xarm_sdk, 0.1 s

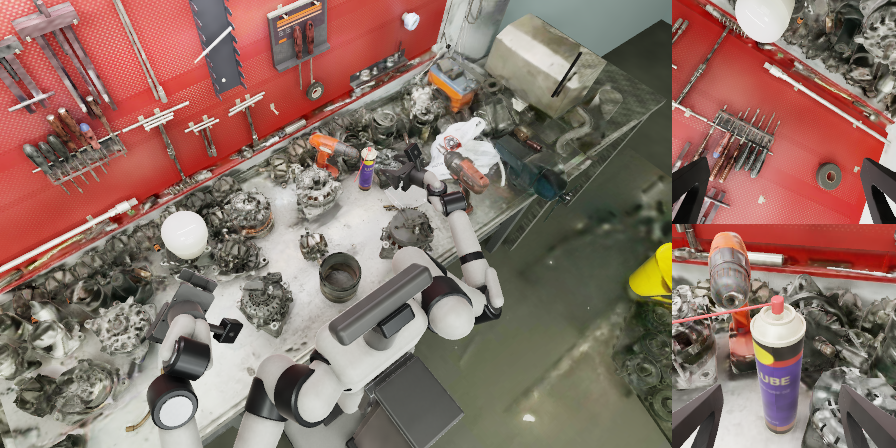R 422 -455 185, 94 21 -26, 21 -98 0, 69. L 279 253 454, 79 -1 -62, -32 85 -42, 89. Camera -135 204 1232, 40 -32 -86, -60 -80 2
right.set_servo_cartesian([422.2, -455.0, 185.4, -179.5, -74.9, 11.8])
right.set_gripper_position(650)
left.set_servo_cartesian([279.5, 253.0, 453.8, -145.8, 41.6, -134.9])
left.set_gripper_position(844)

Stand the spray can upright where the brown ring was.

right.set_servo_cartesian([422.6, -452.6, 189.5, -179.3, -75.2, 12.5])
right.set_gripper_position(657)
